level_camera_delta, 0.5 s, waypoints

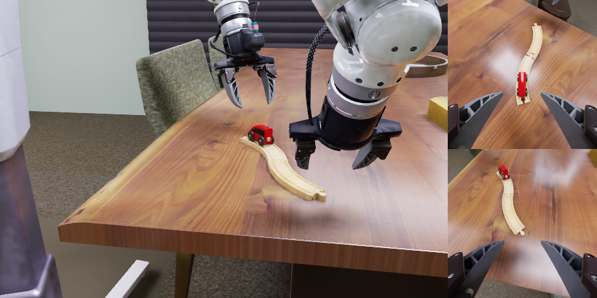R 164 254 606, 0 82 58, 100 0 0, 68. L 67 236 931, 23 88 -42, -87 -1 -49, 69. Camera 336, 0 35 94, 100 0 0

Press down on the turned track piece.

done
